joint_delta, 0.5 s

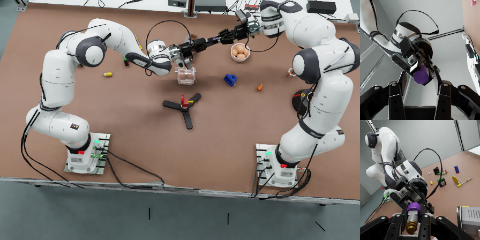R joints 16 27 -2 -104 78 97 -103, 539 -130 279, -25 94 -24, 89 13 -44, 27. L joints -12 47 -34 -100 -134 118 -82, 534 -115 277, 26 -93 25, 35 -15 -92, 50. Camera -302 10 1276, 36 1 -93, 6 -100 1

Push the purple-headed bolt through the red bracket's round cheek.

R500500500500500500500473 L493500505504495505502499
